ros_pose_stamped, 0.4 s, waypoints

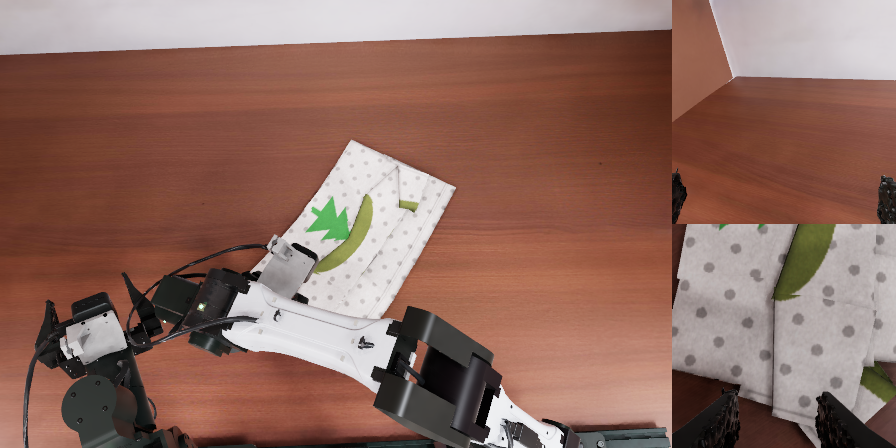R 237 100 76, 41 -27 -87, -53 -85 1, 34. L 221 347 182, 91 40 -9, 38 -91 -18, 88. Camera 22 24 895, 37 0 -93, -3 -100 -1
right_pose: {position: {x: 0.2372, y: 0.1004, z: 0.0758}, orientation: {x: 0.930, y: -0.268, z: 0.242, w: 0.074}}
right_gripper: {position: 0.0341}
left_pose: {position: {x: 0.2209, y: 0.3466, z: 0.1821}, orientation: {x: -0.735, y: -0.086, z: -0.643, w: 0.198}}
left_gripper: {position: 0.0880}

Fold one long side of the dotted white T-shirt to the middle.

right_pose: {position: {x: 0.2524, y: 0.0897, z: 0.0622}, orientation: {x: 0.927, y: -0.269, z: 0.248, w: 0.078}}
right_gripper: {position: 0.0338}
left_pose: {position: {x: 0.2209, y: 0.3466, z: 0.1824}, orientation: {x: -0.735, y: -0.086, z: -0.643, w: 0.198}}
